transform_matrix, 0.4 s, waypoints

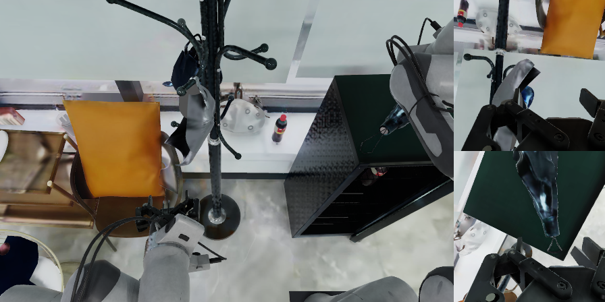R 525 -531 1256, 20 -16 -97, -88 -46 -11, 87. L 276 111 1186, 83 12 -54, -15 99 0, 88. Camera 7 -22 1924, 48 -2 -88, 0 -100 2
right matrix: 0.432 -0.880 0.199 0.525 -0.872 -0.464 -0.158 -0.531 0.231 -0.106 -0.967 1.256; gripper: 0.087
left matrix: -0.536 -0.152 0.830 0.276 -0.086 0.988 0.125 0.111 -0.840 -0.005 -0.543 1.186; gripper: 0.088

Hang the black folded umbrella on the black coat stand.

right matrix: 0.613 -0.768 0.187 0.553 -0.735 -0.640 -0.221 -0.556 0.290 -0.002 -0.957 1.246
left matrix: -0.535 -0.150 0.831 0.276 -0.084 0.989 0.125 0.112 -0.841 -0.004 -0.542 1.186
